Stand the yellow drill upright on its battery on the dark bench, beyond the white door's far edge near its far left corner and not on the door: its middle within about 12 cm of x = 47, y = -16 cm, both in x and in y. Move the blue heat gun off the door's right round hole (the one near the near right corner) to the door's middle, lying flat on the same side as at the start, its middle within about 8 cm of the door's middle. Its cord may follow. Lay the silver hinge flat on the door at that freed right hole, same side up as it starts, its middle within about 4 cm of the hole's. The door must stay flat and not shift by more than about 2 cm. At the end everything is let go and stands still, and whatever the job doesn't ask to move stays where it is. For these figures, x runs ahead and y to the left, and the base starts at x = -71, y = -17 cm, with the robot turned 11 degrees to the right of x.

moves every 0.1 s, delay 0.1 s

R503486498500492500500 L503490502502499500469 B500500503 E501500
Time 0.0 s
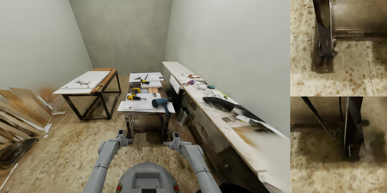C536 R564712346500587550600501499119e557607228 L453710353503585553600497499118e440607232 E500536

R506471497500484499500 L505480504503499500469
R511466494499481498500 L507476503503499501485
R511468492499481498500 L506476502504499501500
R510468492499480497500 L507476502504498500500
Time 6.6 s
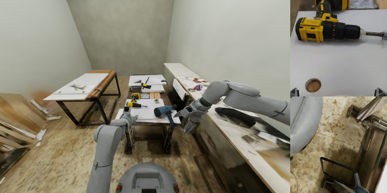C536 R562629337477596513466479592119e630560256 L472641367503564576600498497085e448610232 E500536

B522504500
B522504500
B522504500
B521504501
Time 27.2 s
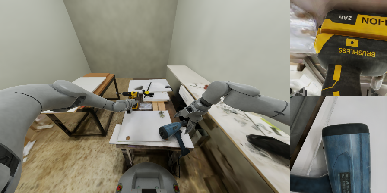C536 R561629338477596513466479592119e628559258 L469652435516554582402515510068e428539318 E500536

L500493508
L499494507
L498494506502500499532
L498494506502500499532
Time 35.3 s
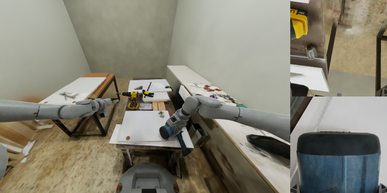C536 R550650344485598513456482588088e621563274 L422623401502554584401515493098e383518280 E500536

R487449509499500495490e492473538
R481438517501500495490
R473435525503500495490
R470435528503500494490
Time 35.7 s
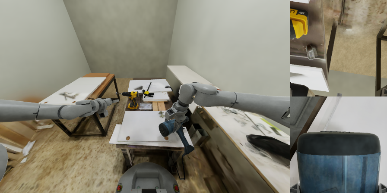C536 R543633342492599506455491589088e618552287 L422623401502554584401515493098e383518280 E500536

R480453527505500496490
R491476518505500499490
R499496503
hold
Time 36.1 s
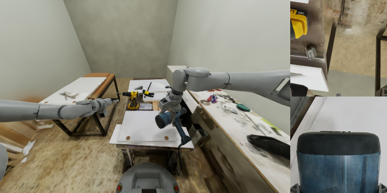C536 R538622349495599510455489588088e613541298 L422623401502554584401515493098e383518280 E500536

R498500502e498500502
R494503505499499500490e494500506
R487507510498498500490e487501512
R479510515497497500490e479501518
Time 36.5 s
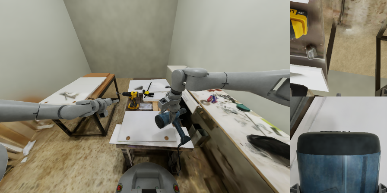C536 R536623351495600508454490588088e609541301 L422623401502554584401515493098e383518280 E500536

R472513518497496500490e472502522
R466516519497495500490e466502524
R460517520496495501490e460503525
R455517519496495501490e455503524
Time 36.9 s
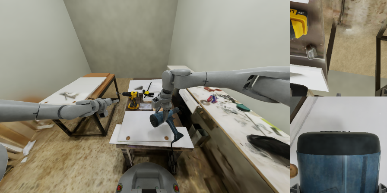C536 R525630358495600503450495587088e597542309 L422623401502554584401515493098e383518280 E500536

R451518519497494501490e451503522
R448518516497494501490e448504519
R447515515498494501490e447504515
R446512512499494501490e448504510
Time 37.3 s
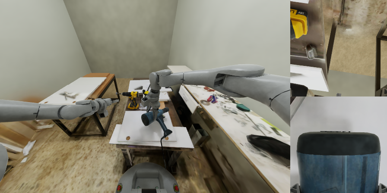C536 R506636367494600499445498583088e579543317 L422623401502554584401515493098e383518280 E500536

R448510509500495502490e450503506
R451508506500495502490e455503503
R457506505501496502490e460503500
R462503503501497502490e467502498
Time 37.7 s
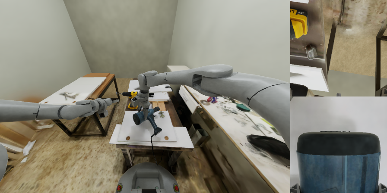C536 R488639371492600499440496580088e562544319 L422623401502554584401515493098e383518280 E500536

R471502501500497502490e475502498
R482501500e485501498
R492501499e494501499
R497501498
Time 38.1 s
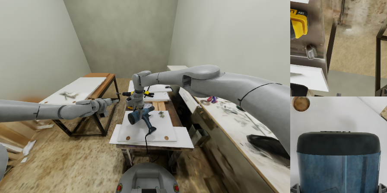C536 R481640371490600499439495579088e554544319 L422623401502554584401515493098e383518280 E500536

R498501498
R498501498
R498501499
R499501499
hold
R499506499
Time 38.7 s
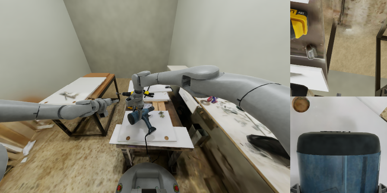C536 R480640371490600499438495579088e554545319 L422623401502554584401515493098e383518280 E500536

R499512499
R500516499
R500517500e497501499
R500516500e497499499
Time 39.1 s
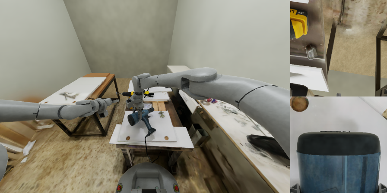C536 R481647370490600498439496579088e553546318 L422623401502554584401515493098e383518280 E500536

R498510502
R498511502
R499509500
R499509499
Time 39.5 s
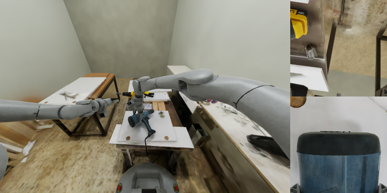C536 R480650371490599499439495579088e552547318 L422623401502554584401515493098e383518280 E500536

R500510500
R500510500e498498500
R500507500e498496500
R497498503501499500525
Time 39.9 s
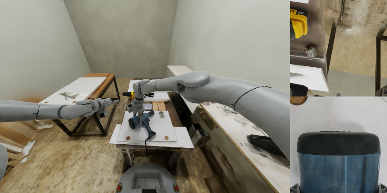C536 R481654370490600498439496579088e551548317 L422623401502554584401515493098e383518280 E500536

R498497503501500500525
R500498502501500500524
R500499501500500500505
R502499501
